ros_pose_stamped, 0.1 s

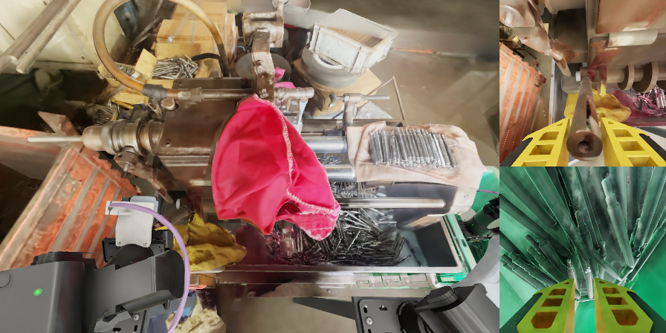R 222 -757 -315, -20 -18 -96, 11 -98 16, 15. L 149 191 82, 67 3 -74, -1 -100 -5, 26. Camera 48 1 539, 48 1 -88, 1 -100 -1
right_pose: {position: {x: 0.2221, y: -0.7569, z: -0.3155}, orientation: {x: 0.989, y: 0.047, z: -0.105, w: 0.088}}
right_gripper: {position: 0.0147}
left_pose: {position: {x: 0.1489, y: 0.1906, z: 0.0820}, orientation: {x: -0.932, y: 0.014, z: -0.361, w: 0.021}}
left_gripper: {position: 0.0257}

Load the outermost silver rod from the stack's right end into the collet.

right_pose: {position: {x: 0.2295, y: -0.7761, z: -0.2434}, orientation: {x: 0.987, y: 0.047, z: -0.109, w: 0.105}}
right_gripper: {position: 0.0136}
left_pose: {position: {x: 0.1490, y: 0.1906, z: 0.0820}, orientation: {x: -0.932, y: 0.013, z: -0.362, w: 0.020}}
left_gripper: {position: 0.0000}
